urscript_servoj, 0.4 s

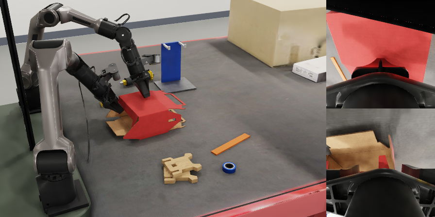R joints 69 114 -75 -44 54 100, 267 35 74, 57 -4 -82, 8 100 1, 85. L joints -31 114 -87 -23 48 -20, 368 4 108, 19 -42 -89, 3 90 -43, 0. Camera -63 -1136 692, 35 81 -47, 92 -40 0
servoj([1.2055, 1.9980, -1.3172, -0.7761, 0.9428, 1.7472]) # right
rq_move(2) # right
servoj([-0.5388, 1.9938, -1.5124, -0.3956, 0.8448, -0.3526]) # left
rq_move(255) # left

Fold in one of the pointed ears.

servoj([1.3438, 1.9621, -1.1735, -0.8148, 0.9333, 1.9282]) # right
rq_move(1) # right
servoj([-0.5391, 2.0051, -1.5014, -0.3890, 0.8703, -0.3470]) # left
